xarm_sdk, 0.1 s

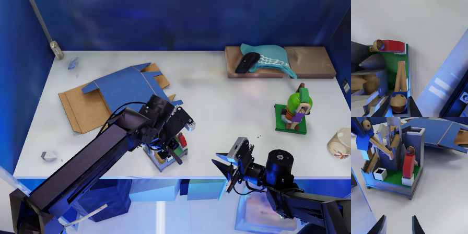R 356 -142 104, 57 79 -25, 81 -59 -1, 22. L 388 -5 146, 30 -34 -89, -82 -56 -6, 14. Camera -6 3 854, 57 -3 -82, -6 -100 0
right.set_servo_cartesian([356.4, -141.9, 104.1, -177.8, -75.6, 52.0])
right.set_gripper_position(208)
left.set_servo_cartesian([388.0, -4.5, 145.8, -176.2, -26.7, -57.4])
left.set_gripper_position(132)

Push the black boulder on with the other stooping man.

right.set_servo_cartesian([354.6, -140.0, 106.0, -178.8, -75.9, 53.8])
right.set_gripper_position(204)
left.set_servo_cartesian([396.8, -7.8, 137.4, -176.0, -27.1, -57.4])
left.set_gripper_position(0)
